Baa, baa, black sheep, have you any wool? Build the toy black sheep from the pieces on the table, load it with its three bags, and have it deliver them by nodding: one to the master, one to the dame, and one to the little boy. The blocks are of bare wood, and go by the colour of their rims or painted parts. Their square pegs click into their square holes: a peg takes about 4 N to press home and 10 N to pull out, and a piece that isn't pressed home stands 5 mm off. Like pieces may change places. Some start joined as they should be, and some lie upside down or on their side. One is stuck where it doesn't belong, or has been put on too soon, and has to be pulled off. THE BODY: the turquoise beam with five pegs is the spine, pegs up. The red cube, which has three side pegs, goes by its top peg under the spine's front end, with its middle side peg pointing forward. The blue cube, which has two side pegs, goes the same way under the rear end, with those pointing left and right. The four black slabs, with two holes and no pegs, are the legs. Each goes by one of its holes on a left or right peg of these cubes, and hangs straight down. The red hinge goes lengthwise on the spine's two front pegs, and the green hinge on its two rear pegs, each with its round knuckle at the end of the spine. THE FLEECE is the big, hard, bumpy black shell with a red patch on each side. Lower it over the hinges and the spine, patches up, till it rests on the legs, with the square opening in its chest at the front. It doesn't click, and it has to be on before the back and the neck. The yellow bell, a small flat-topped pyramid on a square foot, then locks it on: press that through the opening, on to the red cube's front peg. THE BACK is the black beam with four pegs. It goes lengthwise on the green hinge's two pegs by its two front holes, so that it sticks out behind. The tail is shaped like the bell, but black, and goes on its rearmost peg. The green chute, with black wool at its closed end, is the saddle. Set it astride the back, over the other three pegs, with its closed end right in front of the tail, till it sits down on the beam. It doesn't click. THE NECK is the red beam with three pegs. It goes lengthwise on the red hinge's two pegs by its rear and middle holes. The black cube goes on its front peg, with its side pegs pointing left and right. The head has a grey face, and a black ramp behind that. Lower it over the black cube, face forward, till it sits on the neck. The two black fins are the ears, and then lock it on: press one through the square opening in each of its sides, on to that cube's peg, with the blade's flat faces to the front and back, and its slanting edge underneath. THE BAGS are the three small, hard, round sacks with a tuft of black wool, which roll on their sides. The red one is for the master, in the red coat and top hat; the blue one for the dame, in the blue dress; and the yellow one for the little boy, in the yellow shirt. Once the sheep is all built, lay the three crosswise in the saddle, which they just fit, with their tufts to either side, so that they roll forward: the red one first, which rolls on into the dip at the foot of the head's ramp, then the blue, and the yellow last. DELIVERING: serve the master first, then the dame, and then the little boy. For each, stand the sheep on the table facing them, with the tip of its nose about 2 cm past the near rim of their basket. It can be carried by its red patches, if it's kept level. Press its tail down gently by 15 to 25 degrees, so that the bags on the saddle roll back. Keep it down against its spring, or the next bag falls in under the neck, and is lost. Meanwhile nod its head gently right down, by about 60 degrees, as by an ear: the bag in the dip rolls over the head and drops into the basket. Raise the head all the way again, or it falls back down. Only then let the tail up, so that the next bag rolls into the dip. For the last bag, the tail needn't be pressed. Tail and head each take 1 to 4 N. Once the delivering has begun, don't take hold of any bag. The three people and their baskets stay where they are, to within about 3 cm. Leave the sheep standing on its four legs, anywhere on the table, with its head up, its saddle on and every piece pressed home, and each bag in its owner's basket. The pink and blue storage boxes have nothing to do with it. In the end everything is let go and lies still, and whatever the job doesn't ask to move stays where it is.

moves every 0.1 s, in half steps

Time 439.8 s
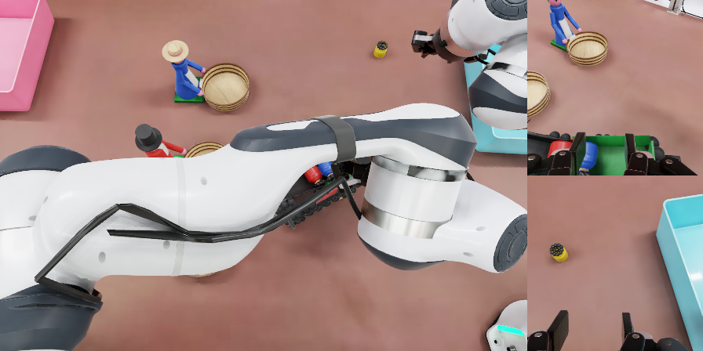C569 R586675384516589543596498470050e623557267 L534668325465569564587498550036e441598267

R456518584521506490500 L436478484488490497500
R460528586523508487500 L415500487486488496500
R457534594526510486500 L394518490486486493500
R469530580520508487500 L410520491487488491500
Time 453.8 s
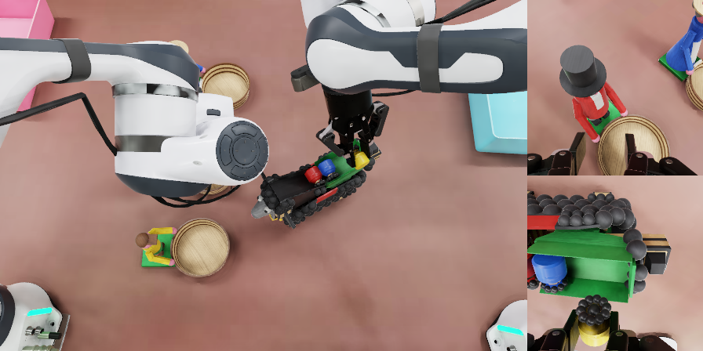C569 R541672321527586456587497549029e606566280 L457677329460583539570499572036e391555264

R484506528
R484504528
R483502529
R487504527
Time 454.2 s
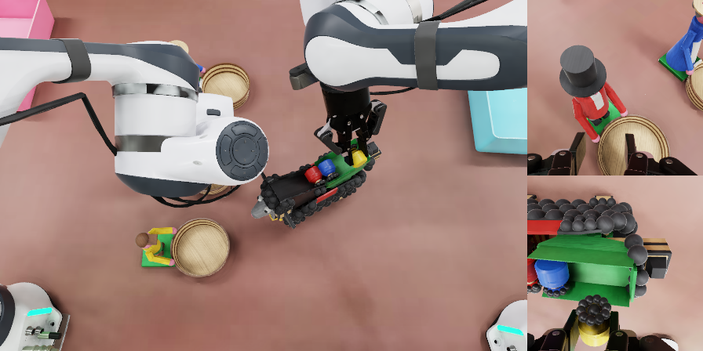C569 R539672323526586456587498549029e605567281 L457677329460583539570499572036e391555264

R491504521
R497504512
hold
hold
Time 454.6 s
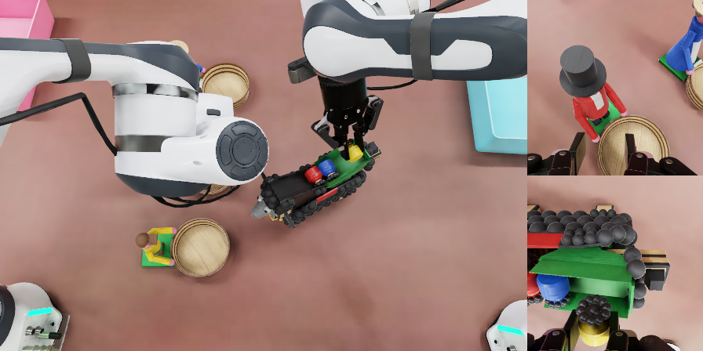C569 R538673326525586455588499548029e605569284 L457677329460583539570499572036e391555264

R503496495
R505496496
R507496497
R507496500
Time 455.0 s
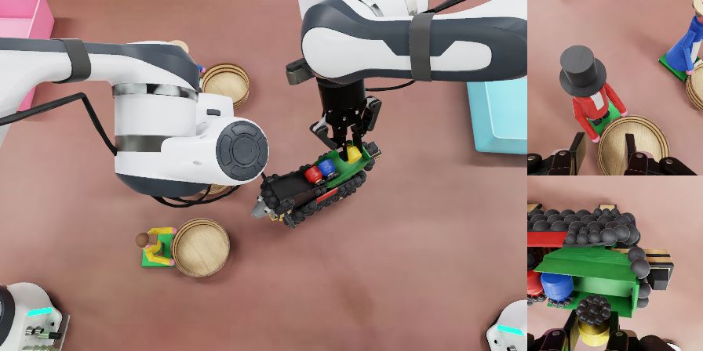C569 R538673325525586455588500548029e605569284 L457677329460583539570499572036e391555264

R509496501
R509496501
R507498500
R507498500
R506498499
